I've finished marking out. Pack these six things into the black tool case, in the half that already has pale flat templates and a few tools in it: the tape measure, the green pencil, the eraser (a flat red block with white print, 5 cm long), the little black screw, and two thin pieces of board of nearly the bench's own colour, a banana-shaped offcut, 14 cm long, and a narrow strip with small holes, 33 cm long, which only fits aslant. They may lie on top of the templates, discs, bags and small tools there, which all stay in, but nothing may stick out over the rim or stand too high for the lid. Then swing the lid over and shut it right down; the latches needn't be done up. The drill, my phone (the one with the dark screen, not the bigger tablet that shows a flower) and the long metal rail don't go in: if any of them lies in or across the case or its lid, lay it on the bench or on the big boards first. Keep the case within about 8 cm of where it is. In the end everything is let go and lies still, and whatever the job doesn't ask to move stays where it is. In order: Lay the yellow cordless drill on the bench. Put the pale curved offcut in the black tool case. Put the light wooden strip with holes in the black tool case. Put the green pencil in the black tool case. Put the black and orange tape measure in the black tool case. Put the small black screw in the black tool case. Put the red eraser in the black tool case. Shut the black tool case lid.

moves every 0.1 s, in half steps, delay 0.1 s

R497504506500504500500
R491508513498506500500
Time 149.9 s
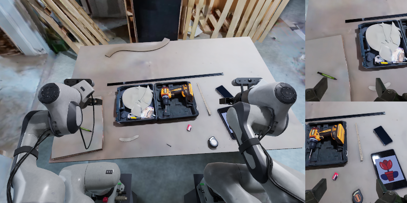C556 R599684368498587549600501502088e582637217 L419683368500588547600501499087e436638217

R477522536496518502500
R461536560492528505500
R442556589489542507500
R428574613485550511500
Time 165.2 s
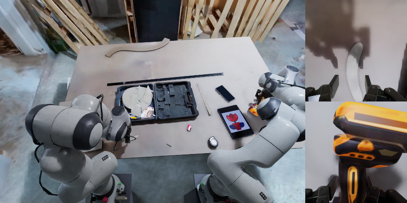C556 R705772427500600500584500446054e641665333 L455775356500600500482500598052e437612301

R500510498
R500510500
R502510502
R502508502
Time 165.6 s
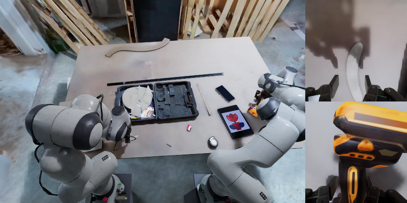C556 R704775426500600499584500446054e641665333 L455775356500600500482500598052e437612301

R504508504
R504508504
R504510504
R504514504
R504518502
R500500500500500500490
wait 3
R500500500500500500534 L498502500
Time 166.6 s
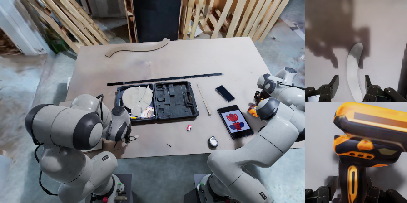C556 R704776426500600499584499446054e641666334 L455775356500600500482500598052e437612301

R500500500500500500534 L498506500
R500500500500500500534 L496512500
R498504496500500500527 L498518500
R489520487496500502513 L504522498
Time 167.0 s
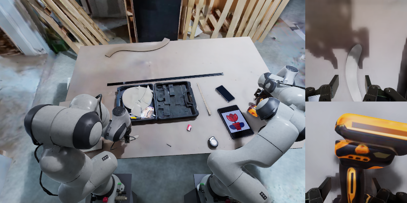C556 R706772428502600501584499446087e640665334 L453775357497600501483498599052e436612302

R486530481494500505500 L514526495495500492500
R486532481494500505500 L518528494495500492500
R486532481494500505500 L518524498495500494500
R486532481496500504500 L516522501495500494500
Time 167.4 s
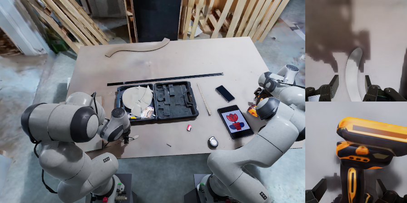C556 R706771428502600501584499446088e640665334 L453778356498600501483498599052e432613305

R486532481496500504500 L514522501
R486532481496500504500 L510520501
R486532481496500504500 L508520501
R486532481496500504500 L508520501
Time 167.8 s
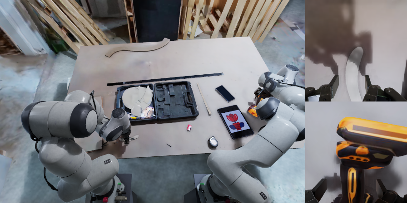C556 R706772428502600501584499446088e640665334 L454779356499600501483499599052e430614308

R488530483 L508520501
R493522489 L508520499
R498514496 L508520499
R500508500 L508522499
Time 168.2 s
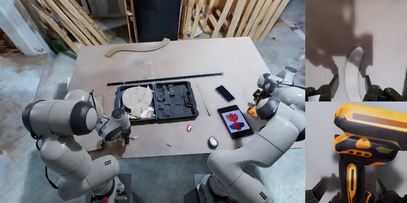C556 R704775426501600498584499446088e640665334 L454780356499600501483499599052e430615310

R500506502 L508522499
R500506502 L508522501
R500506502 L508522501
R500506502 L506522501
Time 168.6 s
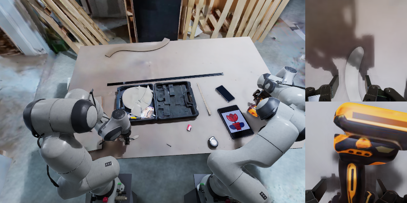C556 R704775426500600499584499446088e640665334 L454781356499600501483499599052e429616312

R502506502 L506522499
R502504502 L504524500
R502504504 L504524500
R502504504 L504526500
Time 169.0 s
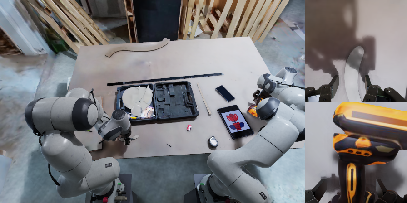C556 R704775426500600499584499446088e640665333 L454783356499600501483499599052e429617314

R500502504 L504528500
R500502504 L504526498e511516533
R500500500 L500500500500500500500
hold
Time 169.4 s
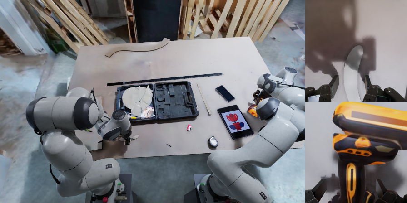C556 R704775426500600499584499446088e641665333 L455783356500600502484498599052e430617315

hold
L496500496
L496500496498500500460
L496500496498500500460e492500501
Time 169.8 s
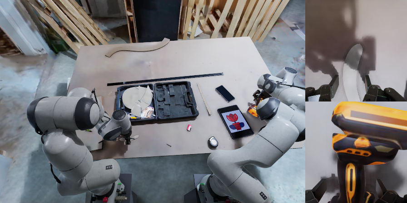C556 R705775426500600499584499446088e641665333 L455783357500600502483498599049e430617314

L495502494498502500460e492500501
L493506493498500500467
L491506491496500502473
R498496500 L491508491496500502473
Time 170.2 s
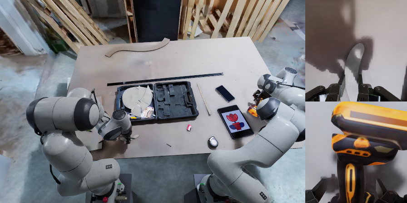C556 R705775426500600499584499446088e641665333 L456782357500600503483497599027e430617314

L491508491496500502473
L491508491
L491508491
L491508491
L491508491
L493506493
L493506493
